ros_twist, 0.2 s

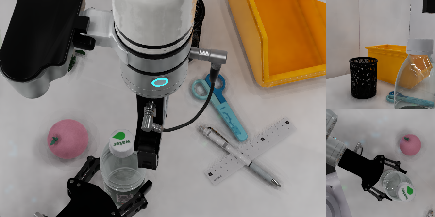R 295 26 233, 0 0 -100, 96 -29 0, 53. L 302 69 76, 67 -72 -21, -73 -68 2, 59. Camera 83 45 761, 41 -6 -91, -14 -99 0

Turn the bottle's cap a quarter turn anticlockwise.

right_twist: {linear: {x: -0.004, y: 0.018, z: -0.003}, angular: {x: 0.00, y: 0.00, z: 0.00}}
right_gripper: {position: 0.053}
left_twist: {linear: {x: -0.005, y: -0.002, z: -0.018}, angular: {x: -0.06, y: -0.21, z: -0.03}}
left_gripper: {position: 0.031}
